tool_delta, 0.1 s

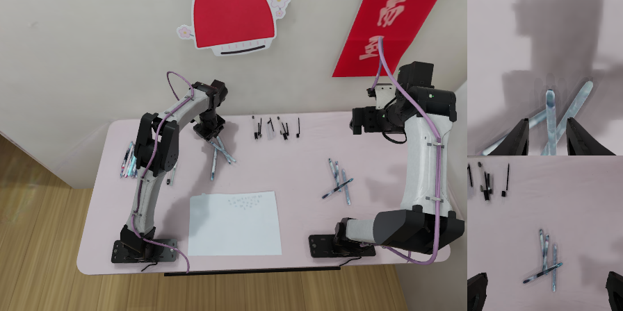R 373 634 445, 0 90 44, 100 0 1, 90. L -94 879 561, 0 100 -2, 70 1 71, 27. Camera 934, -1 88 48, 100 1 0

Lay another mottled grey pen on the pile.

R500500500 L496502510500501495501
